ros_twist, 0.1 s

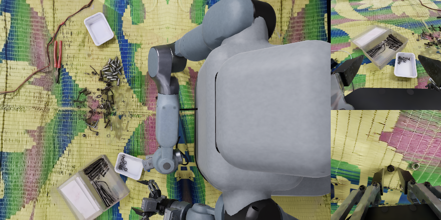R 173 145 14, 0 0 -100, 29 -96 0, 29. L 292 282 223, 79 -14 -59, -18 -98 -1, 101. Camera 174 20 1358, 0 -6 -100, -100 0 0

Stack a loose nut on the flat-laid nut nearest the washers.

right_twist: {linear: {x: 0.003, y: 0.004, z: 0.003}, angular: {x: 0.00, y: 0.00, z: 0.00}}
right_gripper: {position: 0.029}
left_twist: {linear: {x: 0.000, y: 0.000, z: 0.000}, angular: {x: 0.00, y: 0.00, z: 0.00}}
left_gripper: {position: 0.101}
